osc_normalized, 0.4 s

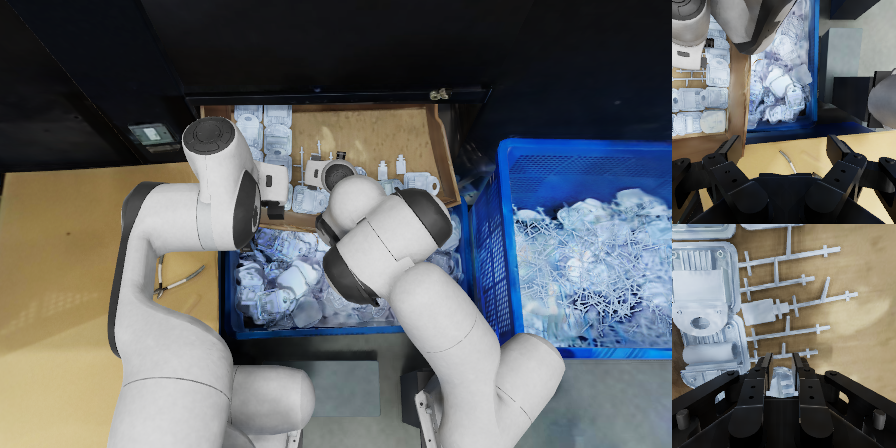R 618 53 385, 48 1 -88, 87 -14 47, 20. L 327 220 756, -1 -1 -100, -100 -1 1, 85. Camera 3 51 1622, 35 1 -94, 0 -100 -1

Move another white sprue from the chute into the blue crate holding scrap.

[0.031, 0.001, -0.057, 0.000, 0.000, 0.000, 0.53, 0.000, 0.000, 0.000, 0.000, 0.000, 0.000, -1.00]
